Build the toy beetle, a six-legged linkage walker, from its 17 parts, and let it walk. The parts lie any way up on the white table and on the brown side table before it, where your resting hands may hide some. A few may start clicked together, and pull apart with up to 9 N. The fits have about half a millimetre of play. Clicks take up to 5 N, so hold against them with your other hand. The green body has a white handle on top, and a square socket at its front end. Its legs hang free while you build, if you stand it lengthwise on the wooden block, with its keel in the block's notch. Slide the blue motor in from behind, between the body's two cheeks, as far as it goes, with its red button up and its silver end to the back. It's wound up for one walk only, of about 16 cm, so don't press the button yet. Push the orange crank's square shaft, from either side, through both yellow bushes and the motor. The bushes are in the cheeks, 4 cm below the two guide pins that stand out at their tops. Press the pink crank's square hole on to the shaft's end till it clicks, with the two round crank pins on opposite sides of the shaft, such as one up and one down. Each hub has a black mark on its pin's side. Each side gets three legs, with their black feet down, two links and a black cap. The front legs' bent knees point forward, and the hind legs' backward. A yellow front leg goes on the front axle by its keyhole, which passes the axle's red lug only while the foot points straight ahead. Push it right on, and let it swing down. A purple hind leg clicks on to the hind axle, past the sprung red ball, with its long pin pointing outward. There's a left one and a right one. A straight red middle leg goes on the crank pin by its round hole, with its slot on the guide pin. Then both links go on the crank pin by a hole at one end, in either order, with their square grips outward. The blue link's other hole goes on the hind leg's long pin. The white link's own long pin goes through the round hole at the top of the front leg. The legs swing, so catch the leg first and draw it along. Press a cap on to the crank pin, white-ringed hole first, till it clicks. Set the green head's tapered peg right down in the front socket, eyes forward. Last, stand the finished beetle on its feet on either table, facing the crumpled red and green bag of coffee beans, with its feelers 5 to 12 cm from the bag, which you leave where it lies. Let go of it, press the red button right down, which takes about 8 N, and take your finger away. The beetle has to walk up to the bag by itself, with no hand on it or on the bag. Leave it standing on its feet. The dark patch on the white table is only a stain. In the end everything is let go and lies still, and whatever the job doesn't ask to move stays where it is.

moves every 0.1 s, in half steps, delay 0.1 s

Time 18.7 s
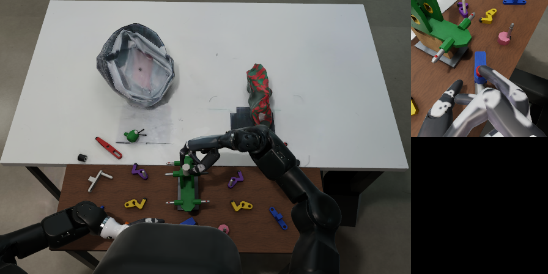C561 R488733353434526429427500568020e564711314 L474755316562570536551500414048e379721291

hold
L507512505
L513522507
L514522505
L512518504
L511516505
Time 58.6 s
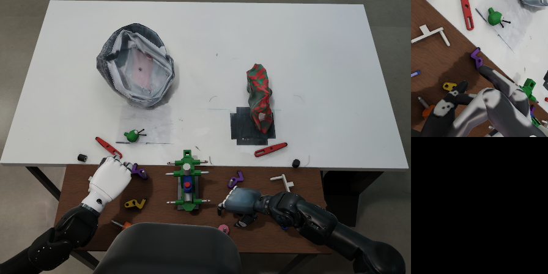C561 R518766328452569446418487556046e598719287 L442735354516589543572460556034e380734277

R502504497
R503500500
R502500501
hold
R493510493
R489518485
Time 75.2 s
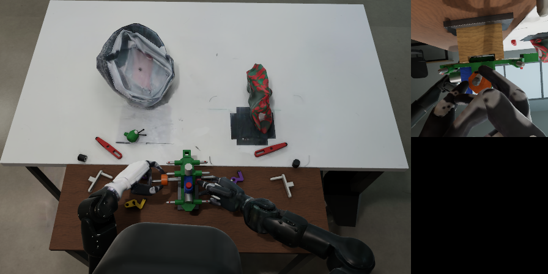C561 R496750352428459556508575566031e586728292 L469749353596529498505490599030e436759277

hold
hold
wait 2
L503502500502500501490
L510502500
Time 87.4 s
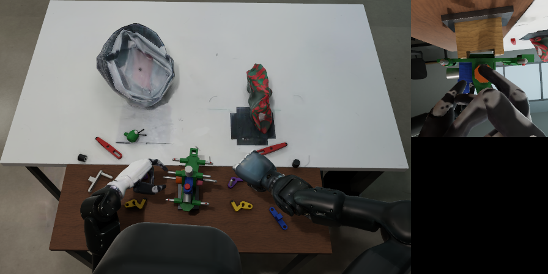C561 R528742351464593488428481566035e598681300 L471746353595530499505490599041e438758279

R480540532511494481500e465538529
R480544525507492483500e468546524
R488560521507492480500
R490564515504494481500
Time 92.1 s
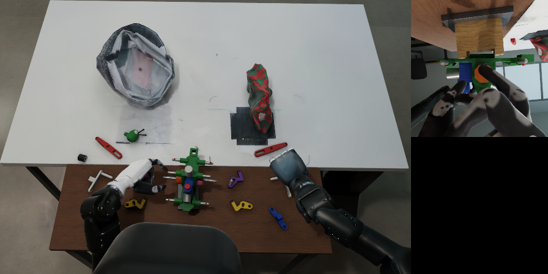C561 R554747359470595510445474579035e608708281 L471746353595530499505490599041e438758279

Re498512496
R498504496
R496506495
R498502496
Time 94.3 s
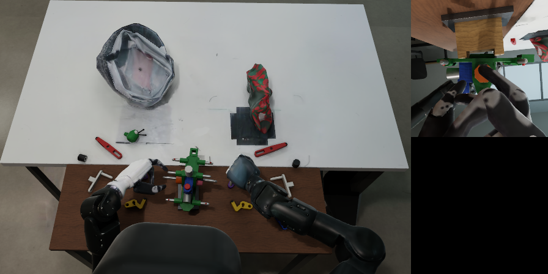C561 R528763361493600501420494560035e589719296 L471746353595530499505490599041e438758279

R481504506502496494500
R482504504501496496500
R482504504501496496500
R485506504501496496500
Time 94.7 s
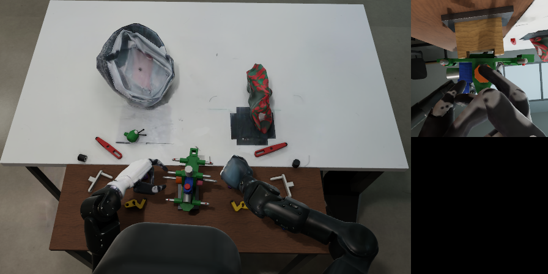C561 R525764361497600500418497557035e586720299 L471746353595530499505490599041e438758279

R487504505501496496500
R492502504
R497498505
hold
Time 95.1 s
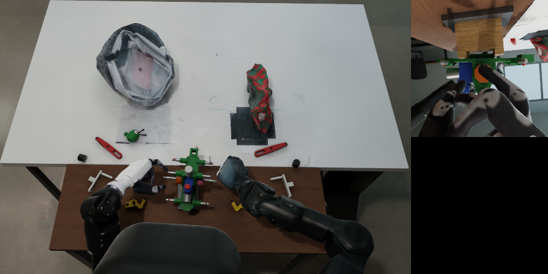C561 R523765361499600500417499556035e584720300 L471746353595530499505490599041e438758279

hold
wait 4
R500514500500504500500
R499526502500506500500
R497526500499506502500
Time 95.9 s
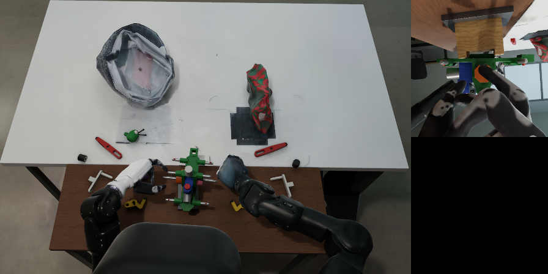C561 R523766362500600502418499557035e583720300 L471746353595530499505490599041e438758279

R497528498
R498522499499504502500
R498520499
R497518498499504502500
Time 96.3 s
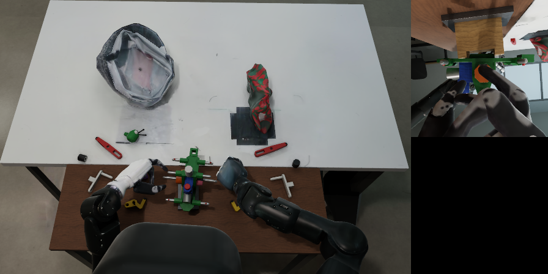C561 R523770363500600501419500559035e582723299 L471746353595530499505490599041e438758279

R497516498
R497518498
R498516499
R500510497502500501466
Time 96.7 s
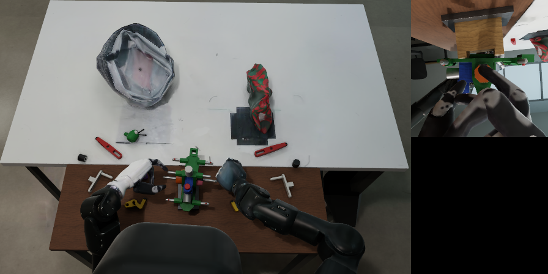C561 R523773363500600501420500560035e580725299 L471746353595530499505490599041e438758279

R500504500502500501466e499512492
R498502499499502502483
R498506496499502502483
R498504496499500502483
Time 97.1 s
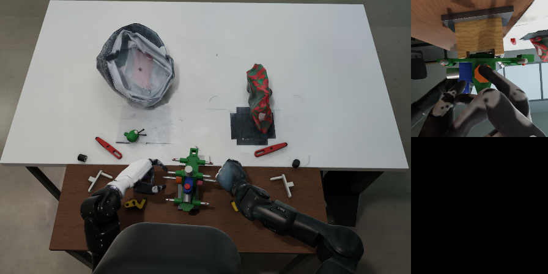C561 R523774363500600501420499560021e580726298 L471746353595530499505490599041e438758279

R500504497
hold
hold
hold
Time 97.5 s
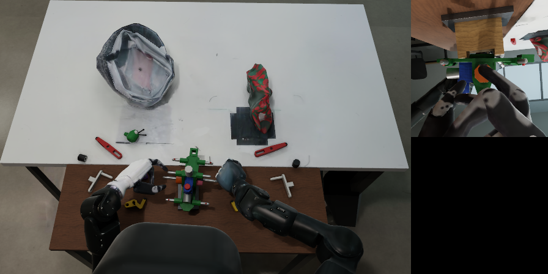C561 R523774363500600501420499560021e580726298 L471746353595530499505490599041e437758280

R501486498 L503480500506514502500
R501472498 L506460502514530505500
R499460502 L499454509517534510500
R501452506 L496454512515534510500
R501462508 L497456510515534510500
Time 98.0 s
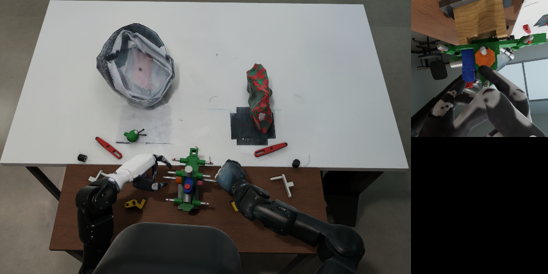C561 R522771361499600499420500560021e581725299 L474739352593532481525482595041e430754286

R501478508 L496458512515534510500
R502490504 L500462510513536509500e437446553
R502492504 L502462511513536509500e437440553
R500494503 L497466515511534513500
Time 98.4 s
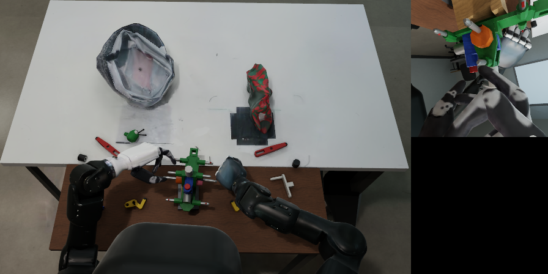C561 R522768362499600500420499560021e581723299 L476731352583538460551476583041e420746296

R500496503 L500464514509534511500
L505464513506536509500
L509464511503536510500e472416556
L508466513499536512496e475406559
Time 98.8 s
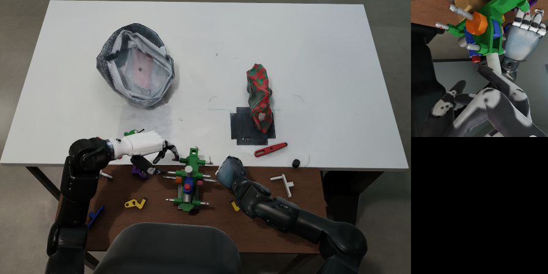C561 R522767362499600500420499560021e581723299 L477725353568544441572476565042e415734306

L504468518497534515500
L512474518490530515500
L517478517482526514500
L519500518477506511500
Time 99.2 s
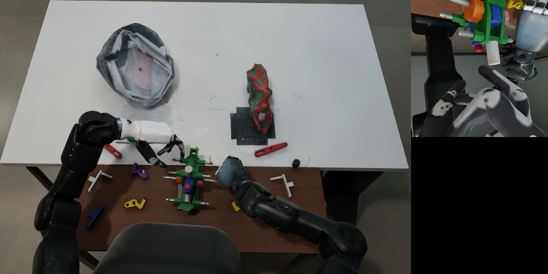C561 R522767362499600500420499560021e581723299 L480720354548543424587485547042e413717316

L518518520480486508500
L513518509484486501500e489486502
L508524503491488499500e474492496
L499532504496488502500
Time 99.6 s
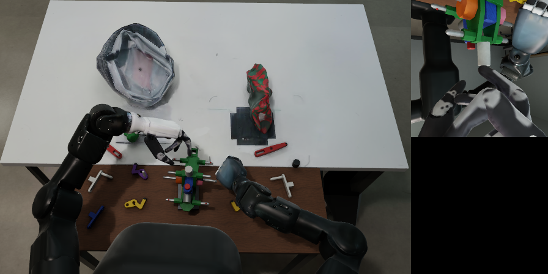C561 R522767362499600500420499560021e581723299 L484722357550535421586493551041e414711319

L497524505497488500500
L500522500497490500500
L501522498498492499500e479502492
L502520501497492498500e479498492
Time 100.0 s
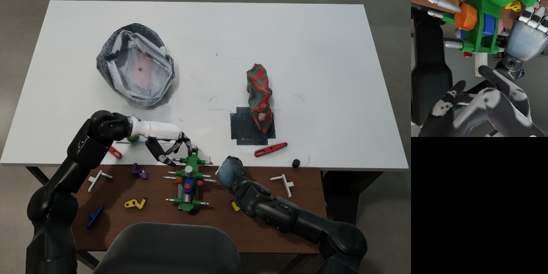C561 R522767362499600500420499560021e581723299 L485726358556533424581493558041e411712318

L496522502497490500500
L500516500498492499500
L498512499
L497508500
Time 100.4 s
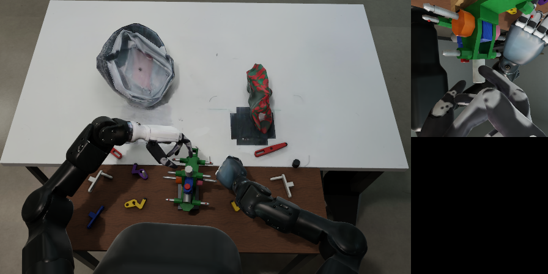C561 R522767362499600500420499560021e581723299 L485728358560532427579493561041e408712317

hold
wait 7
L510506490
L516510482
L516512477
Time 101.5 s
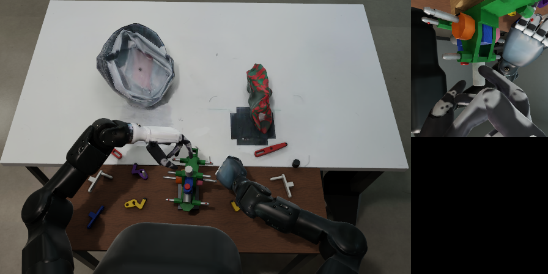C561 R522767362499600500420499560021e581723299 L486729357561532428578493563041e408713316

L514510480499500502500
L510506485
L509504487
L509506487
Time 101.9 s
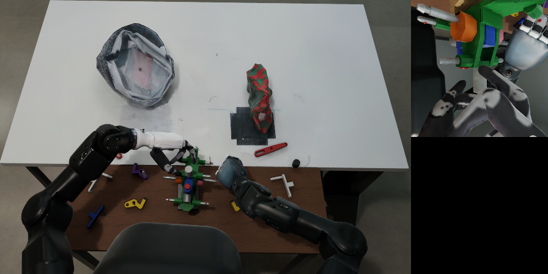C561 R522767362499600500420499560021e581723299 L488731354561532428578494563041e407715315

L510506485
L512506487
L509502491
L503500495500500500460
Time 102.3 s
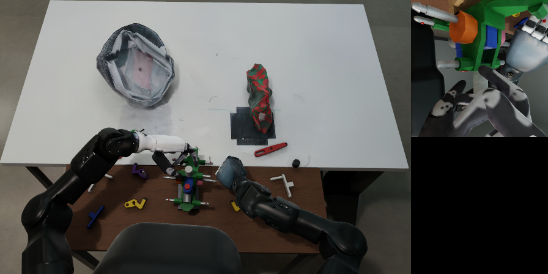C561 R522767362499600500420499560021e581723299 L489732352561532428577494563041e407716315

L502500497501500498460
L502500497500502500484
L502500497500502500484
L501500498500502500484
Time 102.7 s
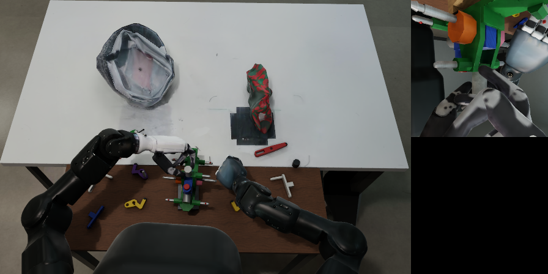C561 R522767362499600500420499560021e581723299 L489732352562533428577494564020e407717315

hold
hold
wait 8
L499498502497496500490
L495496507494492501490
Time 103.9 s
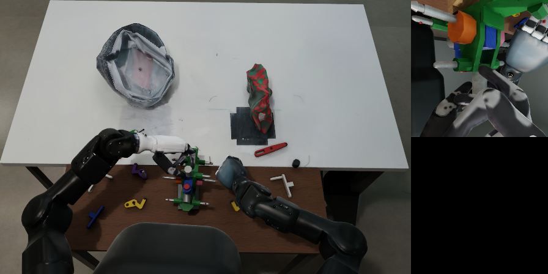C561 R522767362499600500420499560021e581723299 L489732352562533428577494563020e407717315

L493498507494488501490
L493498507493488500490
L493498507494488498490
L493498507494488498490
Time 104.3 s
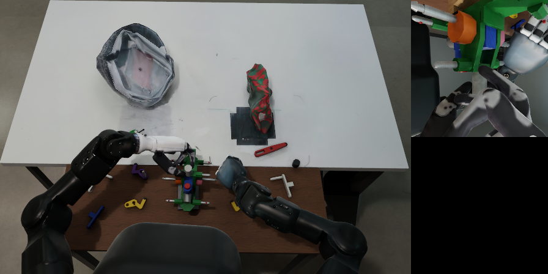C561 R522767362499600500420499560021e581723299 L489733353565530431573497568020e407717314

L492502504494490498490
L495504504496494499490
L496506502
L496510502
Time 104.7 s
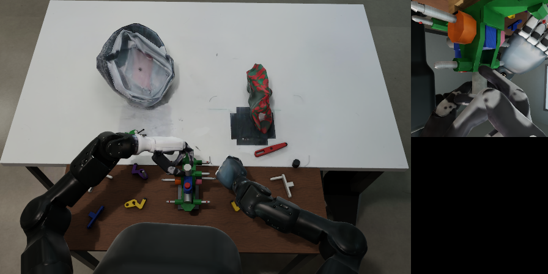C561 R522767362499600500420499560021e581723299 L488733354568528433570499571020e406718314

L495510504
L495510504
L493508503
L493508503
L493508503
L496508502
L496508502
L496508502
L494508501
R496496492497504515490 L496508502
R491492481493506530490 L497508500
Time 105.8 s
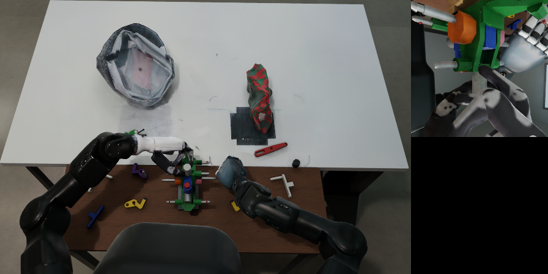C561 R522767362497600500420498560021e582723299 L488733354569528433570498571020e406718313

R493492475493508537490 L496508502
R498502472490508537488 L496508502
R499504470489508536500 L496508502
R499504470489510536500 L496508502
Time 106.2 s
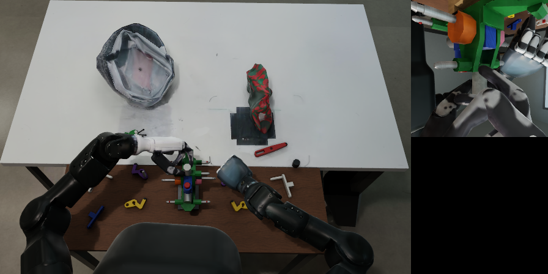C561 R519763359472596497426480564000e585726294 L488733354569528433570498571020e406718313

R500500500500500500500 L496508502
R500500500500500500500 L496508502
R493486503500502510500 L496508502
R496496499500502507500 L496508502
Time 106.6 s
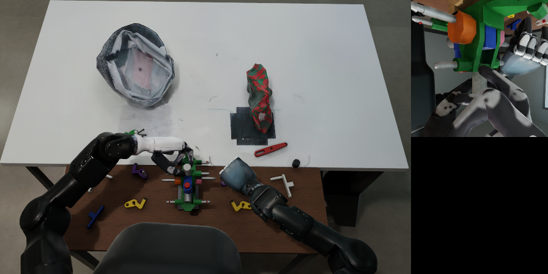C561 R519762358464593496429475566000e587728291 L488733354569528433570498571020e406718313

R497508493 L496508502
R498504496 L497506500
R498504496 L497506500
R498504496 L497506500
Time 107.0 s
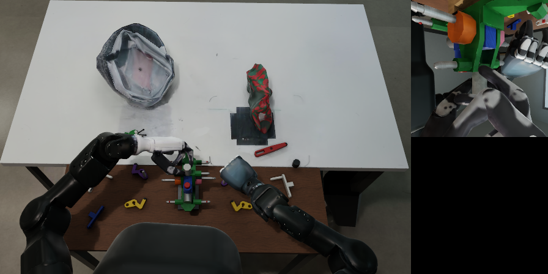C561 R519761358462592497430474566000e587728291 L488733354569528433570498571020e406718313

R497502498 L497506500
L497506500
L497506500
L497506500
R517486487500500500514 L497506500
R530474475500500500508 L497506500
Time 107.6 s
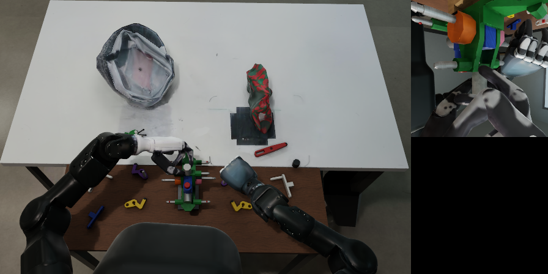C561 R519761357461592496430473566001e588728290 L488733354569527433570498571020e406718313

R554478465500500497516 L497508500
R567490462501502496516 L497506500
R567500462501502496509e547498445 L497506500
R546504474e529506459 L497506500
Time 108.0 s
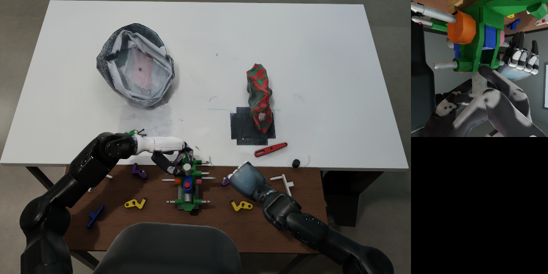C561 R526757351461592497429472565014e595726285 L488733354569527433570498571020e406718313

R537510475497502498518 L497506500
R533506474497502498518 L497506500
R532502479500502497510 L497506500
R529500484 L497506500
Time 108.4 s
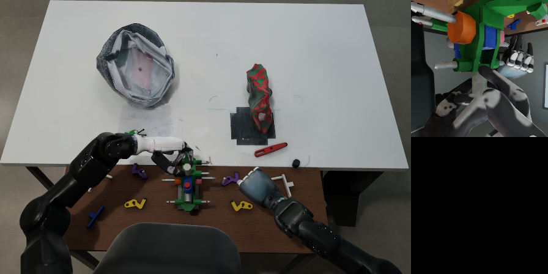C561 R532757346461592496430474566028e600726279 L488733354569527433570498572020e406718313

R525500486 L498506499
R521500488 L498506499
R517500490 L498506499
R515500489 L498506499
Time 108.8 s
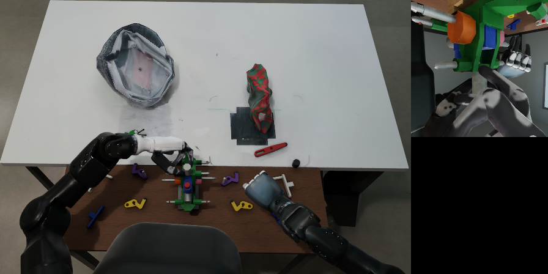C561 R536757344462592496430474567029e603724275 L488733354569527433570498572020e406718313

R515498489 L498506499
R513500492 L498506499
R510500497 L498506499
R506500499 L498506499
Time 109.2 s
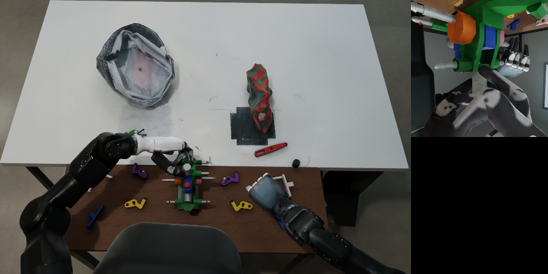C561 R538757342462592496430474567029e604723274 L488733354569527433570498572020e406718313

L498506499
L498506499
L498506499
L497506500
L498506499
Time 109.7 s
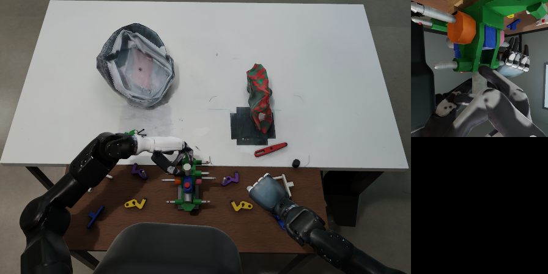C561 R538757342462593496430474567029e604723274 L488733354569527433570498572020e406718313

L498506499
R482508522495504494500 L497506500
R463518545490508490500 L498506499
R449510554493506493500 L498506499
R438502559493504493500 L498506499
R439506557493506490500 L498506499
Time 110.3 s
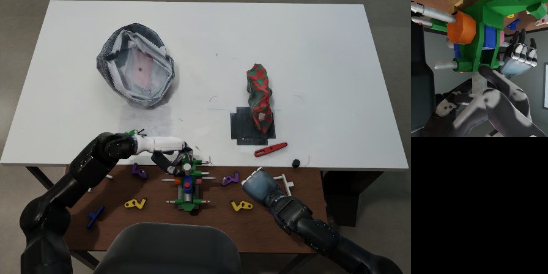C561 R535762348469595491432485572029e597725282 L488733354569527433570498572020e406718313

R440502556496506492500e420520563 L498506499
R453496535e442520537 L498506499
R456504523497500498500 L497506500
R466508523493502495500 L497506500
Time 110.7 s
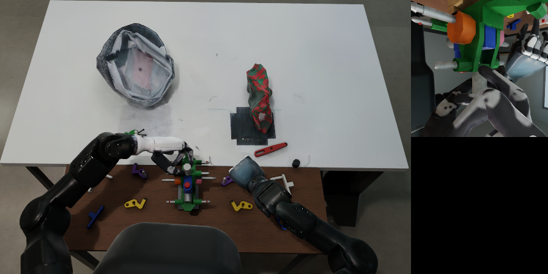C561 R528763357474596489435491575029e586728292 L488733354569527433570498572020e406718313

R470506525495504494500 L497506500
R471500523 L497506500
R476500517497502498500 L497506500
R481500516 L497506500
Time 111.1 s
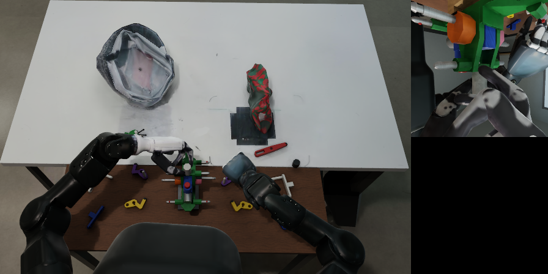C561 R524765360477596485436496577029e580728297 L488733354569527433570498572020e406718313

R482500514500502497500e473506513 L497506500
R483502513498502496500e472506512 L498506499
R480506510 L498506499
R484502508 L498506499
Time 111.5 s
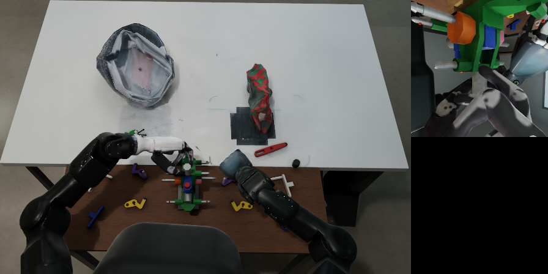C561 R522766363479596484437499578029e576728299 L488733354569527433570498572020e406718313

R489498505 L498506499
R493498503 L497506500
R496500502 L497506500
L497506500
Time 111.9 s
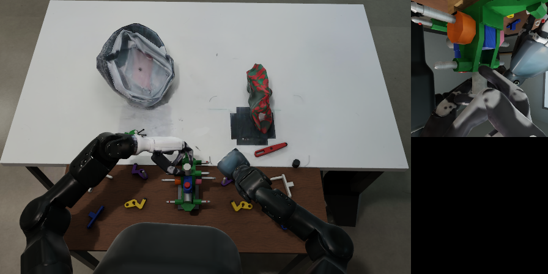C561 R521766363479596484437499578029e575728300 L488733354569527433570498572020e406718313

L497506500
L498506499
L497506500
L496506499
L497506498
L498506499
R498514499 L498506499
R497524498 L498506499
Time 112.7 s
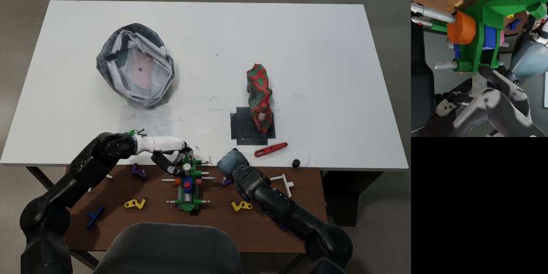C561 R520766364479596484437499578029e574728300 L488733354569527433570498572020e406718313

R495526494 L498506499
R494526491 L498506499
R495524494 L498506499
R496522495 L498506499
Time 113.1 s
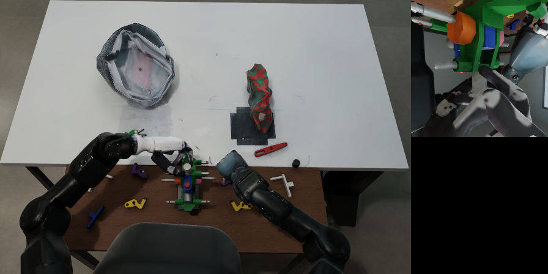C561 R520769364479597485437499578029e573730299 L488733354569527433570498572020e406718313

R496518495 L498506499
R496516495 L497506498
R496518495 L497506498
R496518495 L498506499
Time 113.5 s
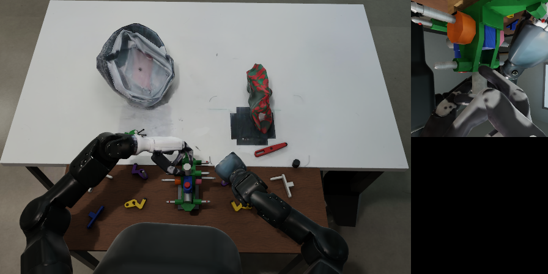C561 R519772363479597485437499578029e573731298 L488733354569527433570498572020e406718313

R499512494498500499467 L498506499
R498506496498500499467e492512494 L498506499
R498502499499500502483e493510495 L498506499
R496506495499500502483 L498506499
